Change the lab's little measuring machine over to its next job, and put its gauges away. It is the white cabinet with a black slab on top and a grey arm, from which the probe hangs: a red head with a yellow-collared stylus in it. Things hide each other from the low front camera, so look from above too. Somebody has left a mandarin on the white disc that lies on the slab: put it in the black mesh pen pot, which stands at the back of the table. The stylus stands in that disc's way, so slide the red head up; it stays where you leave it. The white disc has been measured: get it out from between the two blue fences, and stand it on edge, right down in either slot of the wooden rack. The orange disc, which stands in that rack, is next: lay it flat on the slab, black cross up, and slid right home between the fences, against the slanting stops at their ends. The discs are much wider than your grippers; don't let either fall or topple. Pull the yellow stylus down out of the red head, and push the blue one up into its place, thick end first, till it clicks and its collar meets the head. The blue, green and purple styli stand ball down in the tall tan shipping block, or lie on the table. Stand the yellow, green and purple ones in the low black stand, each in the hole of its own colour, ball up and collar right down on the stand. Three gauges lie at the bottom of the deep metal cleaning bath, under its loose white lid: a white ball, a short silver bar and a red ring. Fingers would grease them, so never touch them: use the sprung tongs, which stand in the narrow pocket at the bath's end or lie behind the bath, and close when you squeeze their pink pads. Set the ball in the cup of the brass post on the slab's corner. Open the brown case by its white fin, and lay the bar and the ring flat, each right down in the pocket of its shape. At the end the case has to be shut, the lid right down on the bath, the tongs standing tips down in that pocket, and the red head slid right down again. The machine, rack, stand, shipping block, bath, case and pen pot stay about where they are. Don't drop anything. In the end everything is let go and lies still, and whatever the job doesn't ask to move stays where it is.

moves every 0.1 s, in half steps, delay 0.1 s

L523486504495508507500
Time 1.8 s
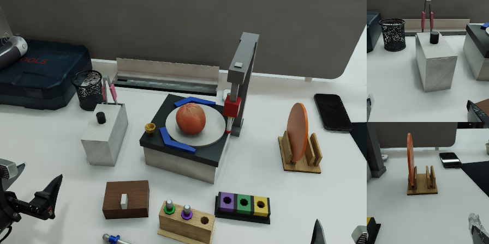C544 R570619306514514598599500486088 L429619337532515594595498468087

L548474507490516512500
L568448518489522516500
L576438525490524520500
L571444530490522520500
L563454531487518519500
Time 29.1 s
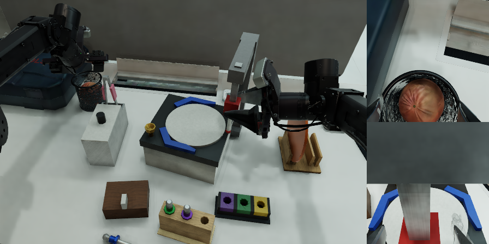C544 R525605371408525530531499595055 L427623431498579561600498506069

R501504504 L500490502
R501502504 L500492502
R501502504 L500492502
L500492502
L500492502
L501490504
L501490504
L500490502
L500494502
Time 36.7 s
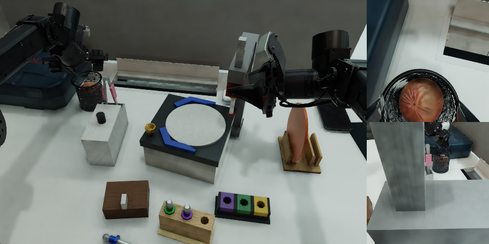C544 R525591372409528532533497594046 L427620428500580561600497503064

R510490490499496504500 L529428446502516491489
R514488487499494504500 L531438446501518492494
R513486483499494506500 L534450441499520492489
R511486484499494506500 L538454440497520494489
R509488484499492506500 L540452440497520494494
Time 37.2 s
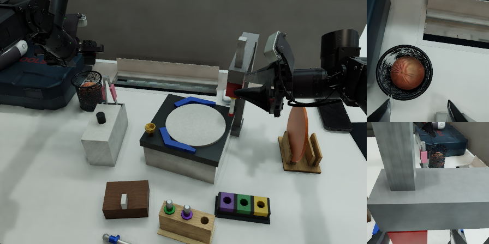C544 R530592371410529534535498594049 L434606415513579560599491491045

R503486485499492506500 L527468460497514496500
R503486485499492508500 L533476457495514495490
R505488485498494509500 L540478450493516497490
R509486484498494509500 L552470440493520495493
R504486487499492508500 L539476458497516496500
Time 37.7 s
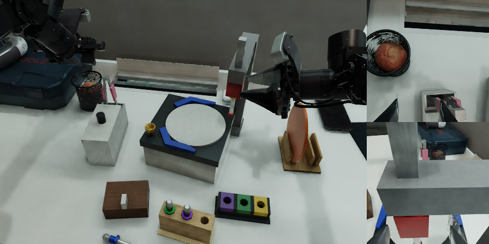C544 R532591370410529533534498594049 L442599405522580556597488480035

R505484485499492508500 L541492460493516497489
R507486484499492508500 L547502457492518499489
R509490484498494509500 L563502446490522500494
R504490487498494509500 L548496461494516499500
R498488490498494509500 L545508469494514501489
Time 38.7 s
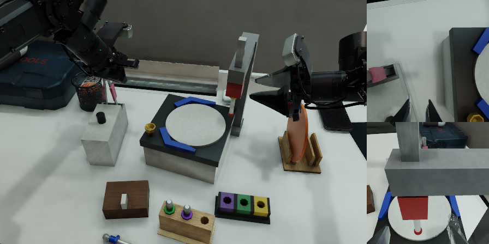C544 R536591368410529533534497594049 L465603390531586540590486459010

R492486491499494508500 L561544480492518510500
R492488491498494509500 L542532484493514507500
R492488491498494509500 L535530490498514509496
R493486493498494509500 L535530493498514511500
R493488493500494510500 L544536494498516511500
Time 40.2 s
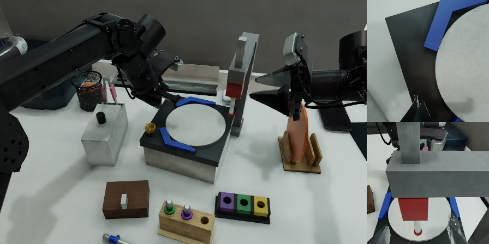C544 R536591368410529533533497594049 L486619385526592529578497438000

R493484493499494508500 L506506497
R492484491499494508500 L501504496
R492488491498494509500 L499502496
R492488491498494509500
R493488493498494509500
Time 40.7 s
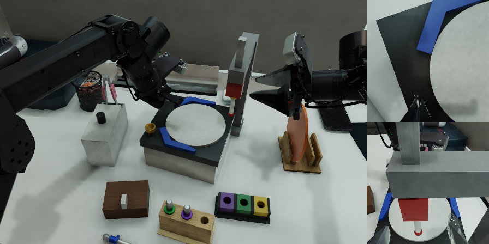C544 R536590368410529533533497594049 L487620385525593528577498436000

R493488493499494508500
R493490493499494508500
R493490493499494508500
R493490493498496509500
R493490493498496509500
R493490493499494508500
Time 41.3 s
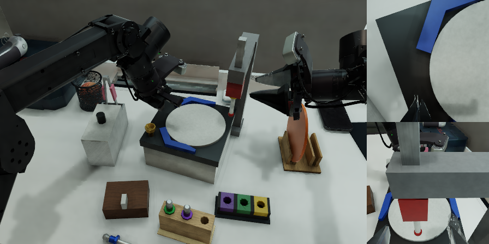C544 R536591368410529533534497594049 L487621384525593528577498436000

R492486491499494508500
R492486491499494508500
R492486491499494508500
R492486491499494508500
R492486491499494508500
R492486491499494508500
R493486493498496509500
R495490495499496508500
R495490495499496506500
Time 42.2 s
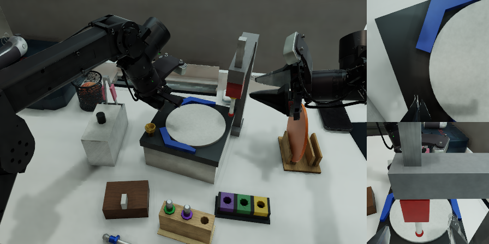C544 R536590368410528532533497594049 L487621384525593528577498436000

R495490493499496506500
R495490495499496506500
R495492495499496506500
R495492495499496506500
R495492495499496506500
R495490495499496506500 L502512500
R495492495499496506500 L502524500
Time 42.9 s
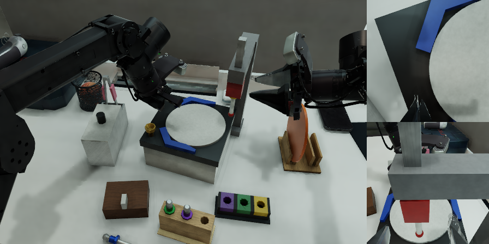C544 R536590368409528532532498595049 L487622384525593527577498436000

R495494497 L503528504
R497494496 L505522507506500497500
R497496496 L515508503508500497500
R497496496 L522504500
R497496496 L528504497
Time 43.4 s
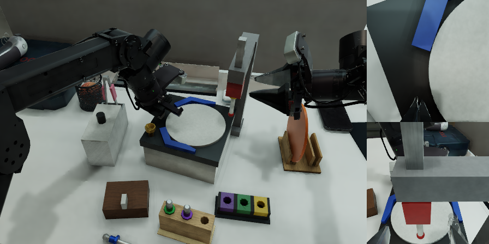C544 R536589368409527532532498595049 L488627384525593528576499435000

R497496496 L529502493
R497496496 L528504495
R497496496 L525504493
R497496496 L527504491
R498496498 L527504491
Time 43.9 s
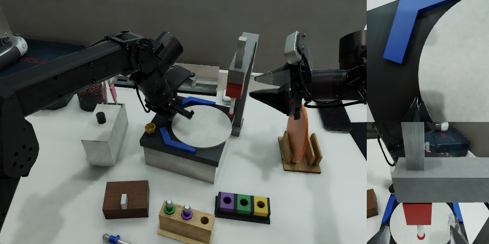C544 R535589368409526531531498595049 L495627382525592529576499435000

L525504491
L521504494
L517502495
L515504495
L516502497
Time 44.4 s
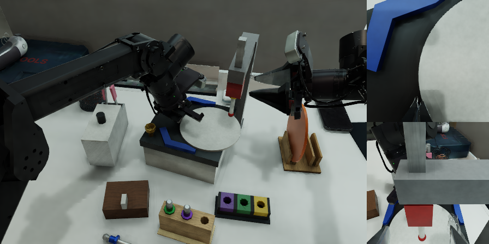C544 R535589367408526531531498595049 L499627380525592528576499435000

L518504497
L514504497
L508504499
L504504499
hold
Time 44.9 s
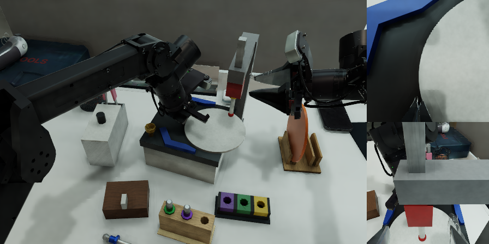C544 R535589367408526531531498595049 L502627379525592529576499435000

hold
hold
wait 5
R501522494513500494500 L498486500
R502544489526498489500 L496468501
R508548490540500484494 L494456499
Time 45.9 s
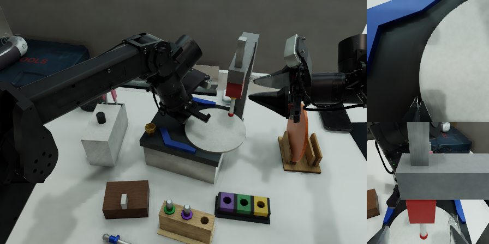C544 R535592366408526531531496595049 L502626379525593529576499436000

R515536493549502481494 L492452499
R521526494551502480494 L492472499
R524524496551502480500 L493490497
R524524496550504483500 L496498499
R524522496550504483500 L496496501
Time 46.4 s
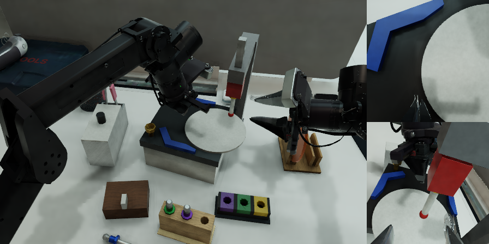C544 R538602362411524539527461588042 L502620379525593528576499435000

R522516496552506482500 L496494503
R522516496551506480500 L498494502
R520514498551506480495 L498494500
R520514500549506481495 L498494500
R516516501549506481500 L496494503
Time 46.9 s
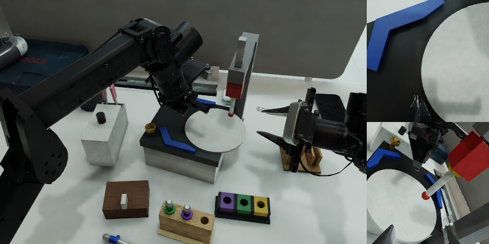C544 R541608359414519547522430568037 L502620379524593528576499435000

R514516501549508481500 L498492502
R513516502549508481500 L498490502
R511518502549508479500 L498492502
R505524505547508479500 L496492503
R501526506547508479500 L496492503
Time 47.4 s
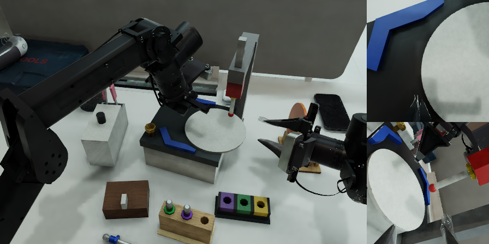C544 R542613358417512554513409539037 L502620379524593528576499435000

R493526507545508477500 L498492502
R491524508541508478500 L498492502
R493518507532506484500 L498492502
R496514509524506487500 L496494503
R494510509518506488500 L496494503
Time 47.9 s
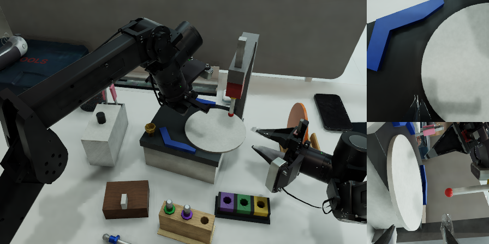C544 R539619358419508558501401515037 L502620379525593528576499435000

R493510507514506489500 L498494500
R495512507515506491500 L498494500
R497512507515506491500 L496494503
R495512507513506492500 L496494503
R497508507511506494500 L496494501
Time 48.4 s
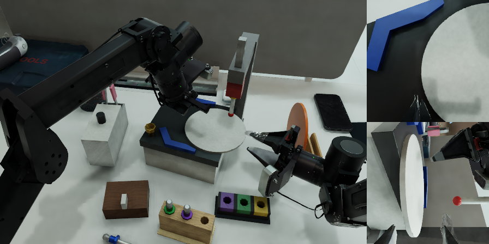C544 R537622358419508558495400506037 L502620379525593528576499435000

R501506506507506495500 L498494500
R505502505506506497500 L498494502
R507500505504506497500 L498492502
R505498505504506499500 L496494503
R505500505502506500500 L496494503
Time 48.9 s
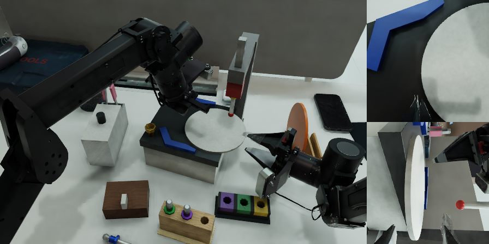C544 R536622359419508559493400504037 L502620379524593528576499435000

R505500505 L498492502
R505502505 L498490502
R505500505 L498490502
R505500503 L498492502
R505500503 L496492503
R505500505 L496492503
R505500505 L499490504
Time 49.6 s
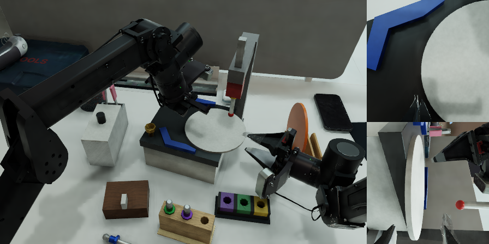C544 R536623358419507559493400503037 L501621379524593527576499435000

R505500505 L499486504
R505500505 L499488504
R505500505 L498492502
R505500505 L498490502
R505500503 L498490502
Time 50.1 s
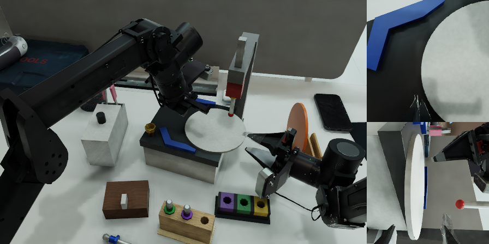C544 R537623359420507560493400503037 L502621379524593528576499435000

L498490502
L498490502
L498490502
L498490502
L497490505
L497490505
L498492502
L498494500
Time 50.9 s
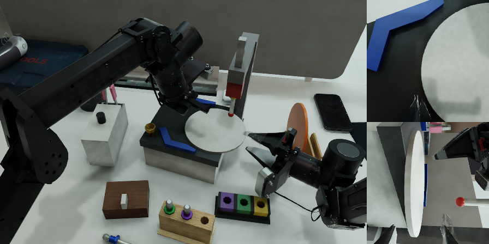C544 R537623359421507561493400503037 L502620379525593528576499435000

L498494500
R491500506 L498496500
R480500514 L498496500
R473500517 L500492500
R477500517 L500490502
R482502513 L498490502
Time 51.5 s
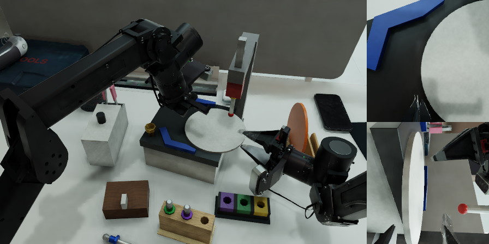C544 R533623362421507561493400503037 L502621379524593528576499435000

R489502508 L498490502
R489502506 L500490502
R489500508 L500488502
R486500511 L501488504
R486500511 L499488504
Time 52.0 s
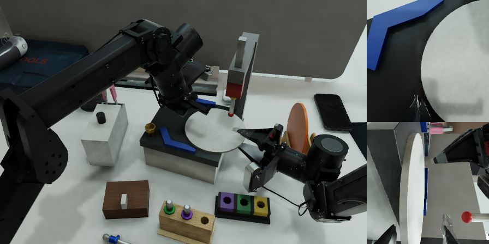C544 R530623363421507560493400503037 L502621379524593528576499435000

R489502506 L498490502
R492500503 L498494500
L498494500
L498494500
L500494500
L500494500
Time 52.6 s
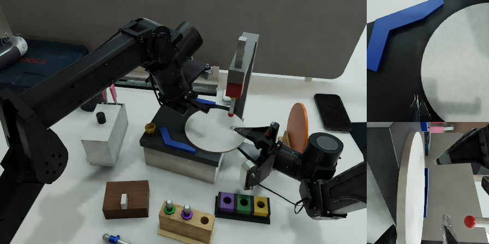C544 R529623364421507561493400503037 L502620379525593528576499435000

L498494500
hold
hold
hold
R500500500500500500463
R500500500500500500463
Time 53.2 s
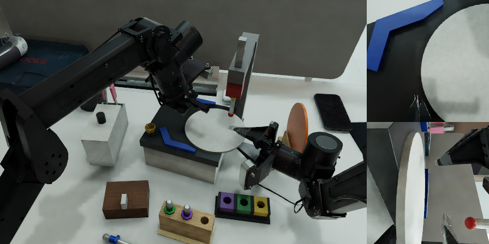C544 R529623364421508561493400503023 L502620379525593528576499435000

R500500500500500500477
hold
R500498500500500500495
R500500500500500500495
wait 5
R505484495
R509468492497500496495
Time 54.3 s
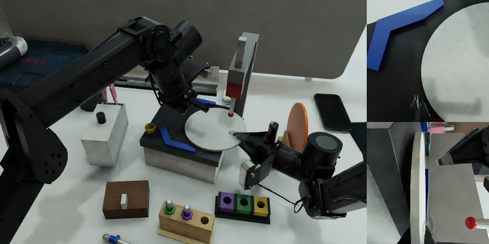C544 R529623364421508561493400504005 L502619379525593528576499435000

R529462478494500491495
R546462465493498485495
R559478455494498487495
R560492448494498491495
R557498447497496492495
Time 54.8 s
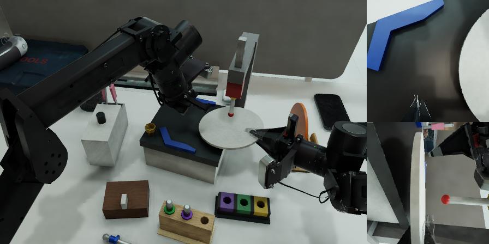C544 R539617359423517561486401510005 L502619379525593528576499435000

R555492445499494494495
R555490445501494496495
R555494445501494496495
R532496462502494498495
R528484462500494500495
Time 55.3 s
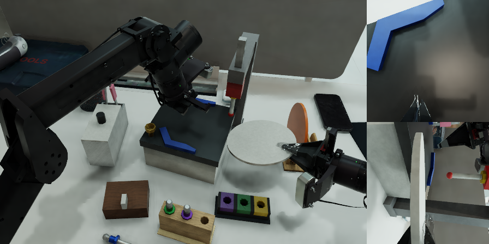C544 R554617347425523562482403514005 L502619379525593528576499435000

R537468457500492502495
R535468459501494504495
R506452479488500512495
R483430497477506520495
R491418508474516525495
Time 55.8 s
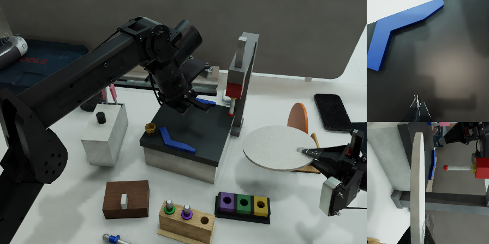C544 R560610342425525561485403521005 L502619379525593528576499435000

R504434511473522527495
R513450514475528529495
R517452515477528529495
R519456515481528528495
R523464514480530526495
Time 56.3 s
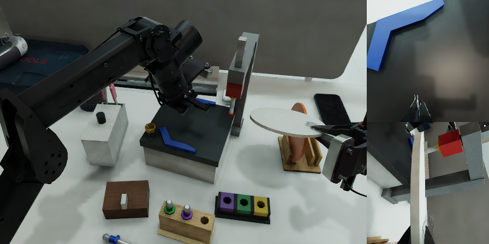C544 R562597346435524572513410542005 L502619379525593528576499435000

R525468514482532526495
R525472514482532526495
R525476514483530528495
R525478514485530527495
R525478516486532525495
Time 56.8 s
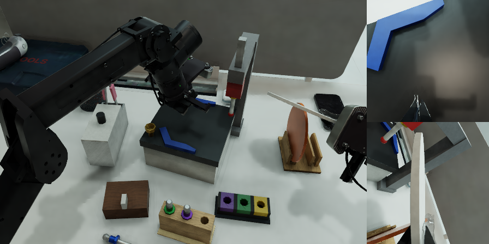C544 R569593350451526583542423548005 L502619379525593528576499435000

R527478515486532525495
R527480515486532525495
R527484515486532525495
R525490516487532527495
R525492516489532527495
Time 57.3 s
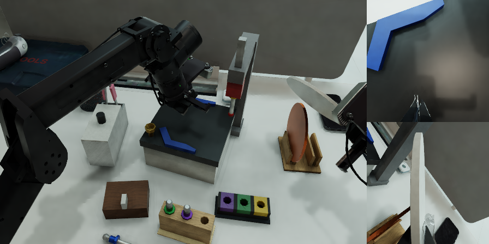C544 R575593353469530590568441543005 L502619379525593528576499435000

R525494514489532527495
R525496516489532527495
R523500516487532527495
R523506516487532527495
R521512516487532527495
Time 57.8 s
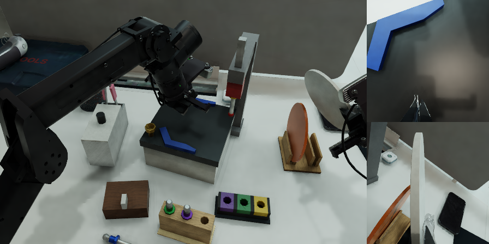C544 R580595356486538592588462529005 L502619379525593528576499435000

R519514517487532527495
R517518517489532527495
R515520517489532528495
R511526516489530527495
R509524515490526524495
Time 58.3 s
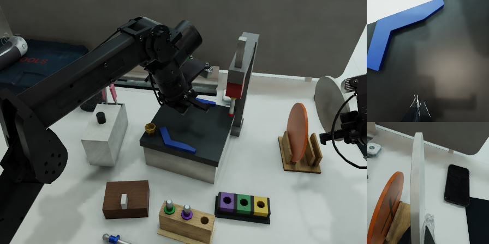C544 R584603359500549587598484509005 L502619379525593528576499435000

R505516513493520518495
R504508511496514513495
R502504510500510510495
R502502510499508508495
R500504510499508506495
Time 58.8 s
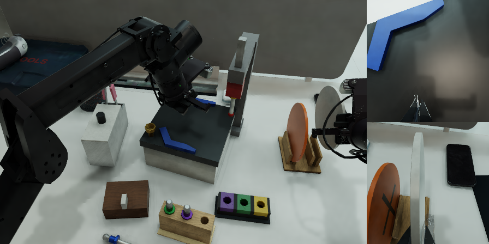C544 R584609360505556583600496497005 L502619379525593528576499435000

R499502508501508506495
R499502508501508506495
R502502510501506504495
R501498508
R503490506
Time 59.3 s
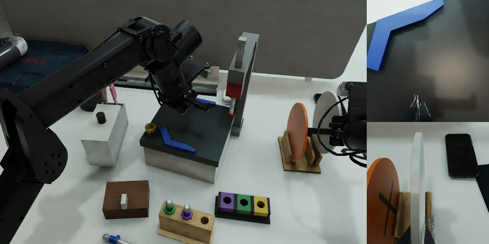C544 R584613361507559580600500492005 L502619379525593528576499435000

R501484508
R501484508
R501484508
R501486506
R501486506
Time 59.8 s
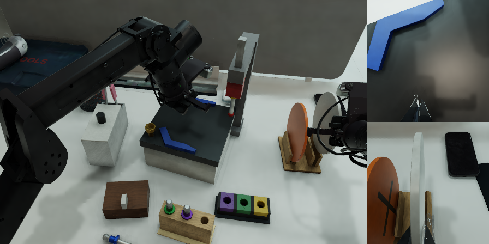C544 R584612361507559581600500492005 L502619379525593528576499435000

R501488506
R501488506
R501490506
R501490504
R503490504
R503490506
R501490504
R501490504
R501490506
R501490504
R501490504
R501490504
R501490504
R501490504
R503490504
R501492504
R500494502
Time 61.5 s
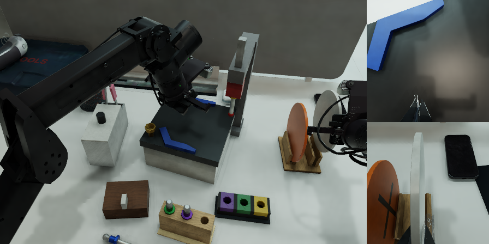C544 R584612361507558581600500492005 L502619379525593528576499435000

R500494502
R500504502
R500512502502500502495
R500518500
R498522500
R498522500
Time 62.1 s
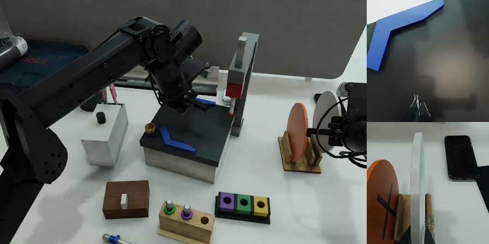C544 R584613361507557582600500492005 L502619379525593528576499435000

R500522500
R500524500
R500526502
R500526502
R500524500
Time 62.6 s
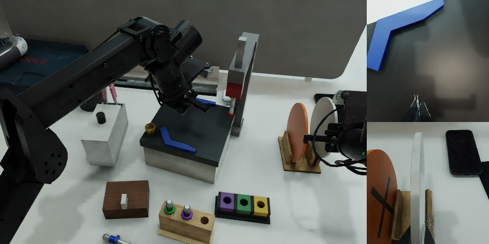C544 R584618361507557582600500492005 L502619379525593528576499435000

R500520500
R500518500
R500518502
R500518502
R500516500
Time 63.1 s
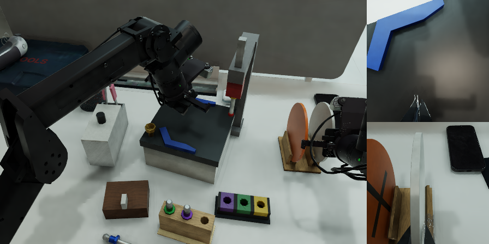C544 R584622361507557582600500492005 L502619379525593528576499435000

R500510498
R500506500
R500504500
R500504500
R500504500
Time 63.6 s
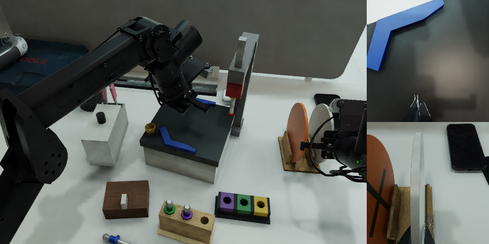C544 R584623361507557582600500492005 L502619379525593528576499435000

R500504500
R500504500
R500504498
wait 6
R500502500500500500525
R500504500500500500525
R500504498498500500519
R499506496
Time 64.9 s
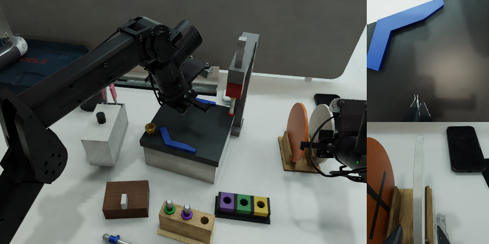C544 R584622362507555583600500492029 L502619379525593528576499435000

R499506496
R499506496
R499506496
R498494480
R495482464
R481462461500500502500
R466452468505500503500
